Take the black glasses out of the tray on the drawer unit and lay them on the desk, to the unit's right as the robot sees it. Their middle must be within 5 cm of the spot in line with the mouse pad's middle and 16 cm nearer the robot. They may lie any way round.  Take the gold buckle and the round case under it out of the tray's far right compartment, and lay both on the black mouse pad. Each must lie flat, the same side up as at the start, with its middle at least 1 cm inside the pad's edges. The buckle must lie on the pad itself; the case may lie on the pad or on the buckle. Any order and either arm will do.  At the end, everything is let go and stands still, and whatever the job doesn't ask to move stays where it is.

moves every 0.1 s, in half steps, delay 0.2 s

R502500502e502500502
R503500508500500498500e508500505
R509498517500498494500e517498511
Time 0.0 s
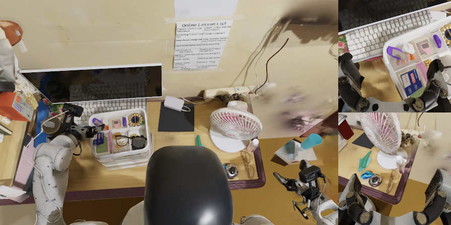C565 R618740304465527590593501536121e602717179 L419738350518562576598498478120e397742236

R512496525503496490500e529496516
R516494535505496486500e537494522
R517494543505496484500e542494529
R517490551505494480500e550492537
R516486561507492478500e557490546
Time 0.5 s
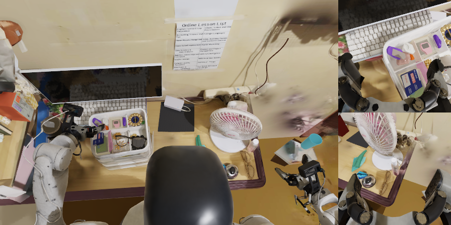C565 R620739310466528590592493538121e608716183 L419738350518562576598498478120e397742236

R513478571510490475500e561486554
R509472581512488473500e564484564
R502464590514486469500e563480572
R494458598516484467500e563476582
R481450603520480465500e558474590
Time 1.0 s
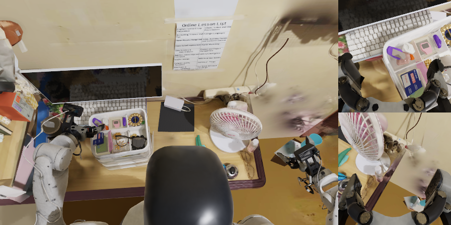C565 R624734327465529589585470543121e622713196 L419738350518562576598498478120e397742236

R467442608524476463500e554470600
R451434611527474462500e547466607
R431428612529470462500e539462615
R411424608533466460500e530458620
R391424603535464460500e518454623
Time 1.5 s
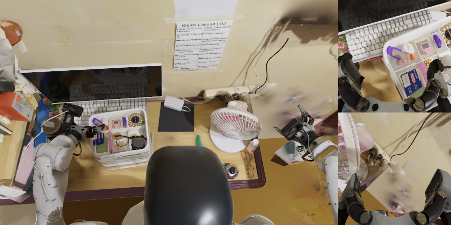C565 R616720353457523587560436547121e635705220 L419738350518562576598498478120e397742236

R368426594535460460500e506452627
R347430580537454458500e494450630
R329436565537450458500e480450631
R319442548537448458500e466446628
R306450530539444458500e452446623
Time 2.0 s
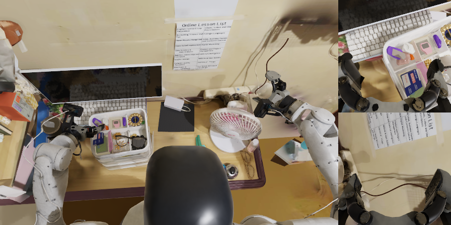C565 R584701376435517574515407534121e637694251 L419738350518562576598498478120e397742236

R299466509537442458500e438448618
R296478491535442458500e427448612
R297490473535440458500e415450603
R304504457535438456500e406452594
R315520444533438456500e397456582
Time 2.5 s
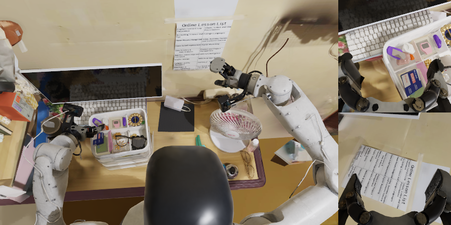C565 R534692379413526541470405497121e623681280 L419738350518562576598498478120e397742236

R328530433531440456500e391460571
R344540426531440456500e388466559
R361546423531442458500e387470549
R377552422529446458500e385474537
R393556423527448458500e386478527
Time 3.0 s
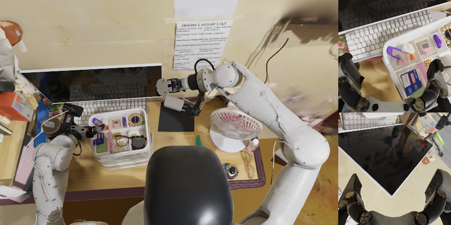C565 R491701363417555505451430449121e597671298 L419738350518562576598498478120e397742236

R409556426527450460500e387482517
R422554433525454461500e393486509
R436552438525458461500e398490501
R445548446524462463500e404494496
R453542451522464467500e412496490
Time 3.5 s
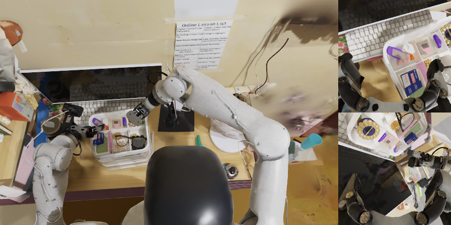C565 R469716344444582490462464415121e570666304 L419738350518562576598498478120e397742236

R461536457520468471500e421498487
R468530464518474473500e431500486
R476526470516478477500e441502486
R479520477513480481500e453502487
R485514483511486485500e463500488
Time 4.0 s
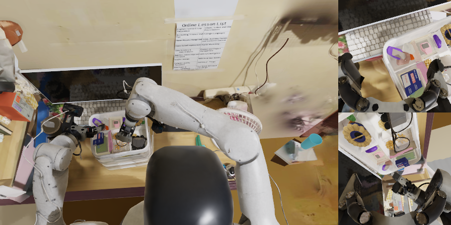C565 R459726333472596494481489402121e551666301 L419738350518562576598498478120e397742236

R489508487509490491500e475500490
R494504494506494494500e486500495
R498502498e494500498
hold
hold
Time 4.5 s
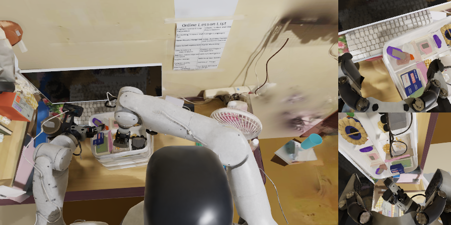C565 R457729330481598500491498400121e543666299 L419738350518562576598498478120e397742236

hold
hold
R492518497498500500460
R486532495498500500460
R488530495500500500460
R490524497500500500469e485486487
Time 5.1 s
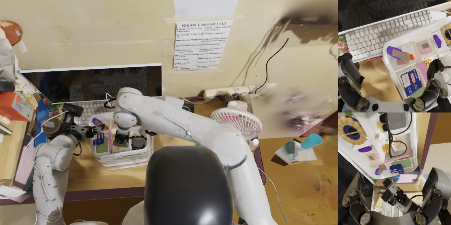C565 R456730330482598499491498400099e542666299 L419738350518562576598498478120e397742236

R492524499500500500481e483484485
R496520506502500498492
R496516504
R492514499
R494514500
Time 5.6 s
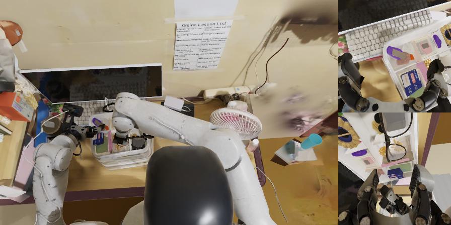C565 R453736329482598499491497400059e539666297 L419738350518562576598498478120e397742236

R496512500
R496512500
R496512500
R496510500
R498506500
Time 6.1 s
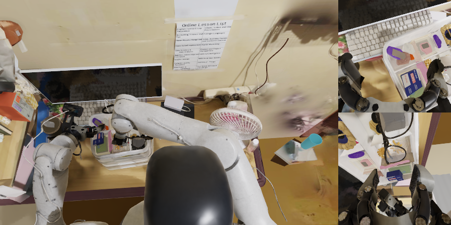C565 R452739329482598499491497400059e538668298 L419738350518562576598498478120e397742236

hold
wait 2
R498522500500502500500
R498542500500504500500
R500548498
R500544498
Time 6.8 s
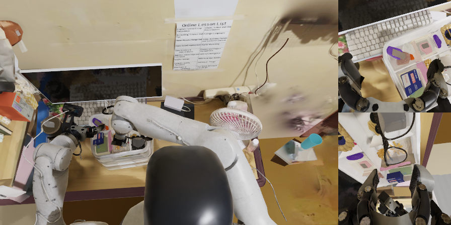C565 R451742329481598499490497401059e537669298 L419738350518562576598498478120e397742236

R500532498
R500524498
R500512500500500500460
R500506500500500500460
R500500500500500500460
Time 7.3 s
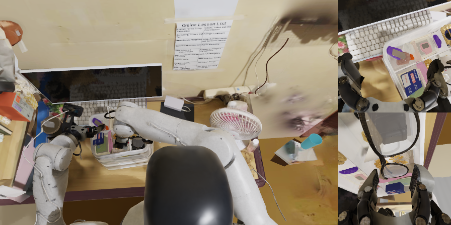C565 R451750329481598499489497401055e537672299 L419738350518562576598498478120e397742236

R500500500500500500460
R500500500500500500460
R500486500
R500472500
R500456500e506488498
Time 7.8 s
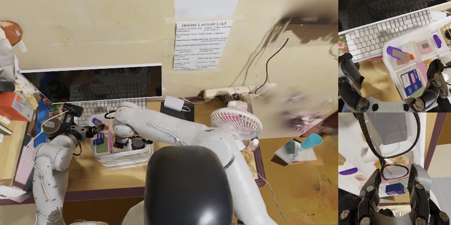C565 R451750329481598499489497401051e537672299 L419738350518562576598498478120e397742236

R500446502e504484496
R498464504
R498484504
hold
hold
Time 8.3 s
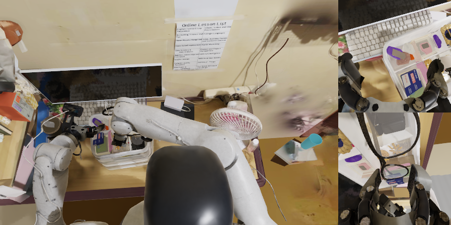C565 R451742329481598499489497401051e538669298 L419738350518562576598498478120e397742236

hold
R527498510500512500490
R557498520500524500490
R574496527500528500490
R575498525500528500490
R565500522500524500490
R565500522500524498490
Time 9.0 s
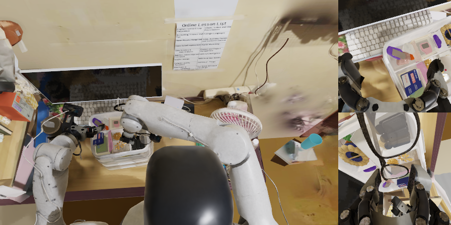C565 R462742333481598502473497404051e547666300 L419738350518562576598498478120e397742236

R569498522500528500490
R565498522500526500490
R565498522500524500490
R567500522500526500490
R567500524500526500490
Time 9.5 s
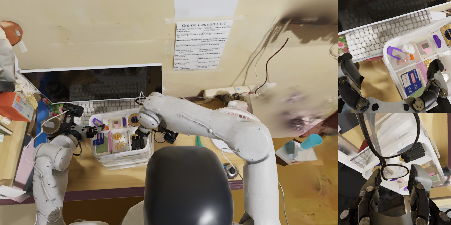C565 R478741338483598506452497413051e560662301 L419738350518562576598498478120e397742236

R567500522500526500490
R569498522500528500490e545484489
R561498520500526500490e537486490
R555502522502530498490
R553508519500536500490
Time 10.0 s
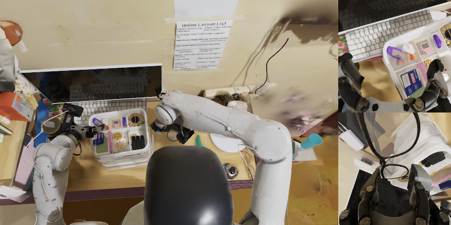C565 R494741344485598510432497427051e572659300 L419738350518562576598498478120e397742236

R553528517500530500490
R551546519500524500490
R543550513498520498490
R528558506498518500490
R512568503500516500490
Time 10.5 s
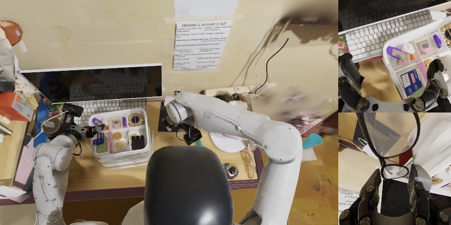C565 R506746349488598514416498446051e579661300 L419738350518562576598498478120e397742236

R508580499498514500490
R504556498498508500490
R502556498498508500490
R500564502500512500490
R502580498498512498490
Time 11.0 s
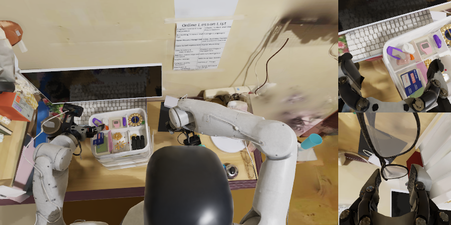C565 R508761350489598516410497457051e579669304 L419738350518562576598498478120e397742236

R500556496498508498490
R500554496
R500564500
R502580498
R502556498e480516507
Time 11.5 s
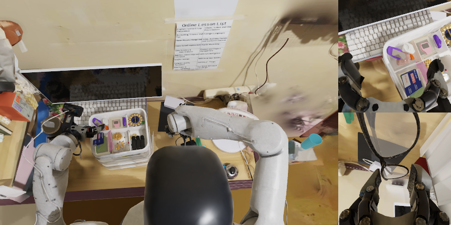C565 R508775351491598516407498463051e577677307 L419738350518562576598498478120e397742236

R502556498e476512504
R504562504
R506576500
R502572496
R502562498
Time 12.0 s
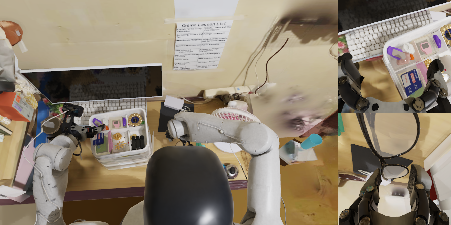C565 R508791351491598516407497463051e572684309 L419738350518562576598498478120e397742236

R502552498e474516502
R502536498e474502500
R504526502
R504522504
R502524500
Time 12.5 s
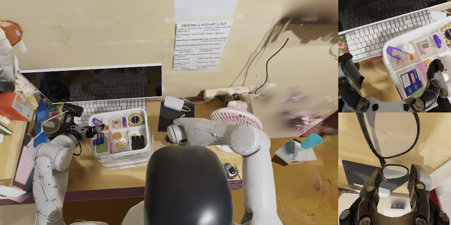C565 R508803350491598515407497463051e567691309 L419738350518562576598498478120e397742236

R502522498e480498499
R502518500e476492498
R504510504
R504508504
R502510502
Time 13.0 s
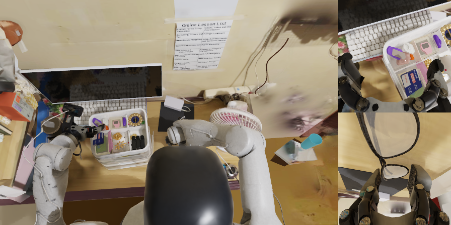C565 R508808350491598515407497463051e564692309 L419738350518562576598498478120e397742236

R502514500
R502512500e478492499
R500508498500500500515e480490499
R504504500500498498515
R504502500500500500513
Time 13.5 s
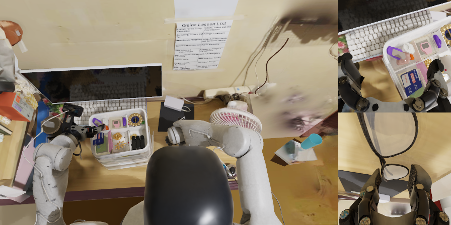C565 R508810351490598515407497464051e562692309 L419738350518562576598498478120e397742236

hold
hold
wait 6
R500474500
R500448500
R500410504
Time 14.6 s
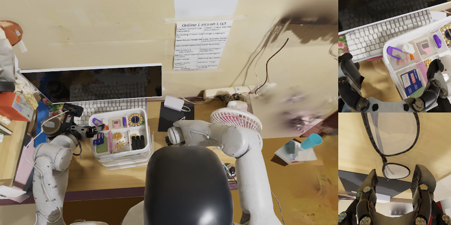C565 R508810350491598515407497463064e561690309 L419738350518562576598498478120e397742236

R500390504
R498376506e513406479
R498374506e514408473
R500372506502496498491
R500372506502496500490
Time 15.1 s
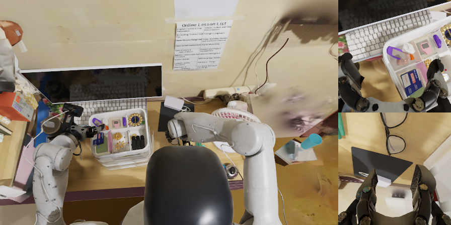C565 R508787350491598515407497464064e565673306 L419738350518562576598498478120e397742236

R498372506504480502493
R498372506506466502500
R487378509506464500500
R473382510506464500500
R459418511506462500500
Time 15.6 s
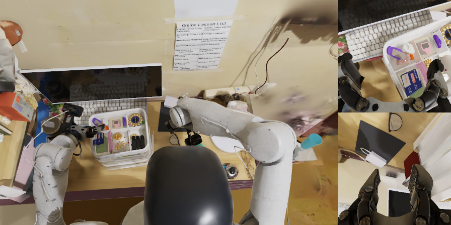C565 R508756350488598514415497448055e569655298 L419738350518562576598498478120e397742236

R453452511506460500500
R453482507504460500500
R453490509504462500500
R445500509504462500500
R435502508504460500500
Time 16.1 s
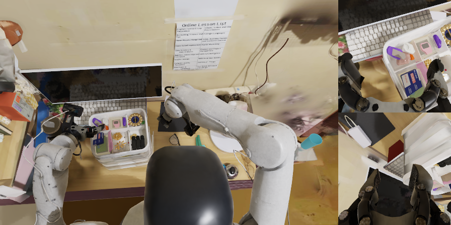C565 R498741352482598513438499422055e566651295 L419738350518562576598498478120e397742236

R429506507504460500500
R427506511504460500500
R427506509504460500500
R431504510504464500500
R457504507502478500500e473538514
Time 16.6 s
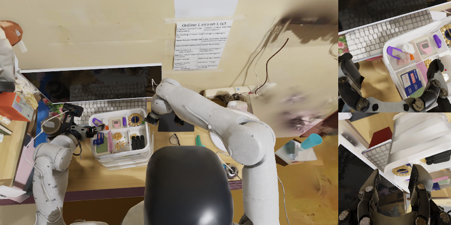C565 R482742354477597509470502405055e556657298 L419738350518562576598498478120e397742236

R463504508502482500500e477538513
R460504505500478502500
R458502503500478502500
R470502504502484500500
R476502504502488500500
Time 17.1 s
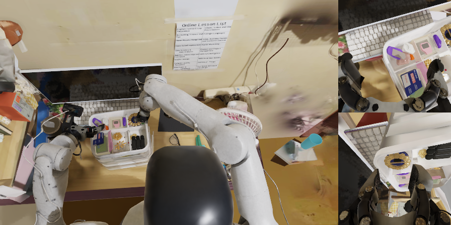C565 R471743356475597505493503400055e547666301 L419738350518562576598498478120e397742236

R480502503502490500500
R484502503502492500500
R486502503500492500500e492528505
R488502501500494498500e493530508
R484502499500494502500
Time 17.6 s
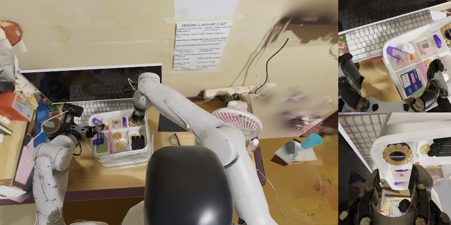C565 R466743356475597504503505400055e541671301 L419738350518562576598498478120e397742236

R486500499500494502500
R488500501500494500500
R492500499
R496502500
hold
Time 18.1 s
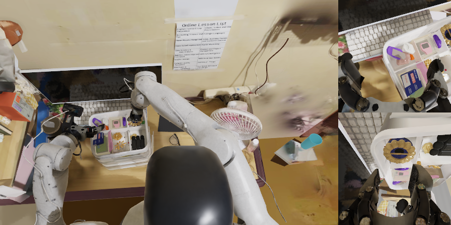C565 R463743357474597502508505400055e539676301 L419738350518562576598498478120e397742236

hold
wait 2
R498510496
R499520492
R499528492
R502530498
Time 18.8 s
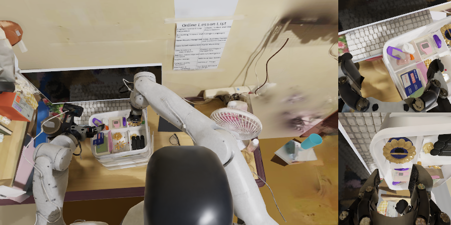C565 R462744356474597503508505400055e538677301 L419738350518562576598498478120e397742236

R502530500
R502530498
R502526500
R502522500
R500520498
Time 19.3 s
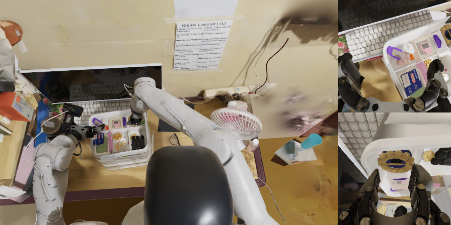C565 R462751356474597503509505400055e539679302 L419738350518562576598498478120e397742236

R498518496
R498516494
R500514494
R500512494498500500460
R500512494498500500460
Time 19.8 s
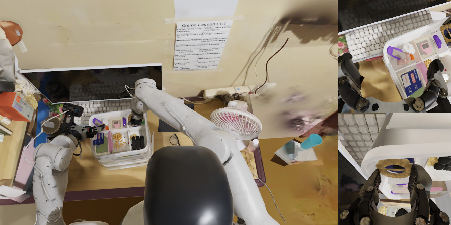C565 R462753356474597503508505400052e538680302 L419738350518562576598498478120e397742236

R500510494498500500460
R500508494498498498460
R500508494498498498460
R500494494
R500480494
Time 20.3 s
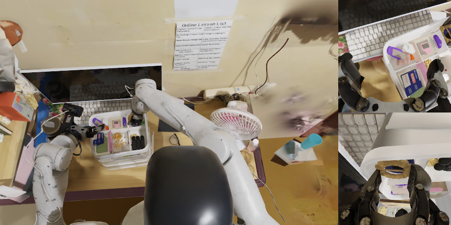C565 R462754356474597503508505400050e538680302 L419738350518562576598498478120e397742236

R498446496
R498418500
R498438506
R498476504
hold
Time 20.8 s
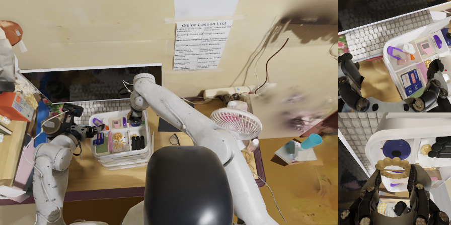C565 R462744356475597502509504400050e538677301 L419738350518562576598498478120e397742236

hold
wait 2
R527498510500512502490
R555498518500524502490
R575496523500528498490
R575496521500528498490
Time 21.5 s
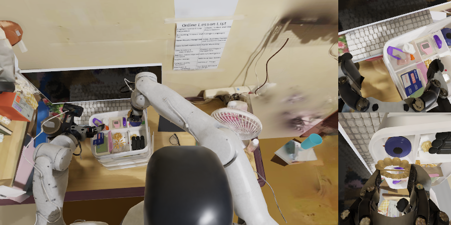C565 R465742357474596503503504400050e542674302 L419738350518562576598498478120e397742236

R561498516498524500490
R563498516498524500490
R567498518500526500490
R565498518500524500490e554490503
R563498518498524500490e552494501
